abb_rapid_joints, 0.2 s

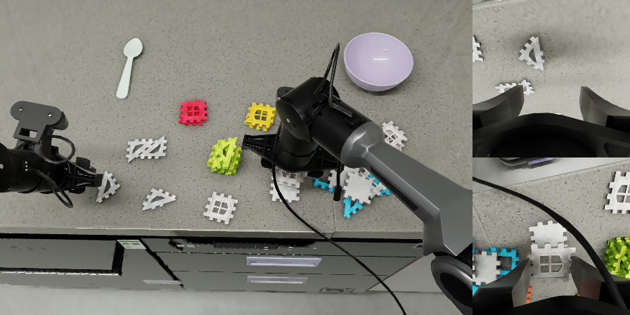R joints 37 107 -86 -1 70 50, 306 -74 64, 9 8 -99, 20 97 10, 47. L joints 3 73 -49 -7 47 18, 288 299 90, 43 -13 -89, 19 98 -5, 62. Camera 4 -5 715, 45 4 -89, 2 -100 -3
T_ROB_R: MoveAbsJ [36.9,106.7,-85.7,-1.2,69.7,49.9], vmax, fine, tool0;
T_ROB_R: g_MoveTo 46.8;
T_ROB_L: MoveAbsJ [3.4,73.1,-48.7,-7.4,47.0,17.5], vmax, fine, tool0;
T_ROB_L: g_MoveTo 61.6;

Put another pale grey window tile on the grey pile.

T_ROB_R: MoveAbsJ [47.2,111.3,-91.4,-1.4,69.8,62.3], vmax, fine, tool0;
T_ROB_R: g_MoveTo 1.6;
T_ROB_L: g_MoveTo 62.3;
